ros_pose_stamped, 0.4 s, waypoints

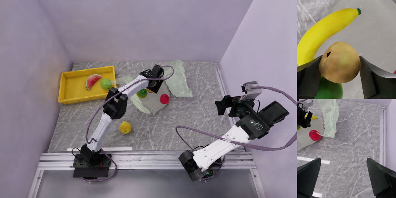R 187 -349 345, 94 16 -31, 17 -99 1, 84. L 478 -21 34, 53 -11 -84, -44 -88 -17, 64. Camera -177 8 952, 52 -1 -85, -1 -100 1
right_pose: {position: {x: 0.1868, y: -0.3488, z: 0.3447}, orientation: {x: -0.806, y: -0.073, z: -0.586, w: 0.044}}
right_gripper: {position: 0.0840}
left_pose: {position: {x: 0.4779, y: -0.0207, z: 0.0335}, orientation: {x: -0.928, y: 0.242, z: -0.283, w: 0.017}}
left_gripper: {position: 0.0636}

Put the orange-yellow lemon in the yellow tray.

right_pose: {position: {x: 0.1868, y: -0.3485, z: 0.3449}, orientation: {x: -0.805, y: -0.074, z: -0.587, w: 0.045}}
right_gripper: {position: 0.0847}
left_pose: {position: {x: 0.4682, y: -0.0120, z: 0.0611}, orientation: {x: -0.933, y: 0.247, z: -0.261, w: 0.027}}
left_gripper: {position: 0.0568}
